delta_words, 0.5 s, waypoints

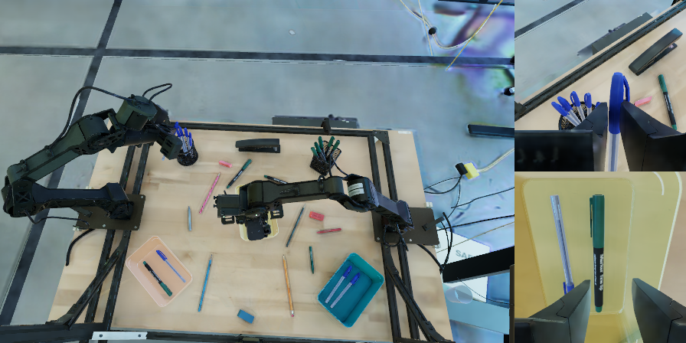R -16 953 291, -11 98 15, -99 -8 -14, 27. L -244 764 488, 45 71 54, 75 1 -66, 8. Camera 1039, 1 91 42, 100 -1 0

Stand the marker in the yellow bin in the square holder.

R right 5 down 39 near 22 tipaway 2 tipright 5 open 1 L left 16 down 16 away 44 tipaway 23 tipright 20 close 8
